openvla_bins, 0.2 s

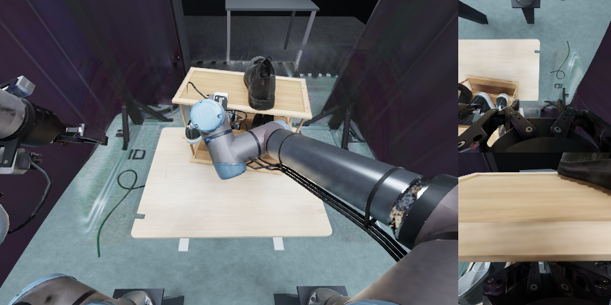R -17 -106 702, 11 -7 99, 99 14 -10, 12. L -355 -28 443, -2 16 99, -100 -1 -2, 87. Camera 746, 1 -61 -79

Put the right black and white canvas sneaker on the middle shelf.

128 128 128 128 128 128 0 128 128 128 128 128 128 254
